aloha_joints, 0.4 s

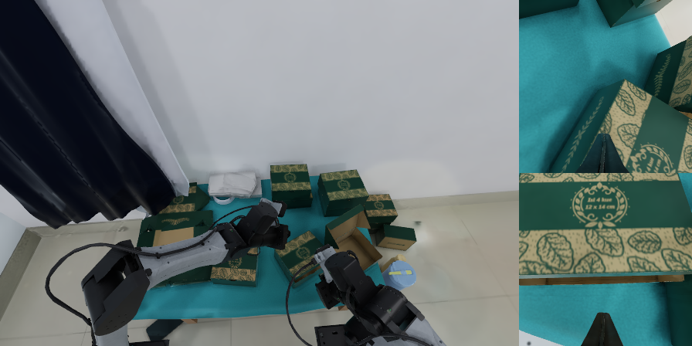R joints 33 27 26 -56 5 7, 145 -234 100, 51 22 -83, 41 -91 1, 0. L joints -57 114 78 -6 6 -37, 281 -153 108, 31 -67 -67, -47 -72 51, 0. Camera -46 -63 833, 62 -2 -78, -7 -100 -3
[-0.993, 1.993, 1.363, -0.104, 0.106, -0.650, 0.00, 0.568, 0.472, 0.454, -0.974, 0.090, 0.119, 0.00]

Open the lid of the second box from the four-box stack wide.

[-0.989, 2.041, 1.413, -0.121, 0.116, -0.628, 0.00, 0.574, 0.469, 0.456, -0.973, 0.091, 0.128, 0.00]
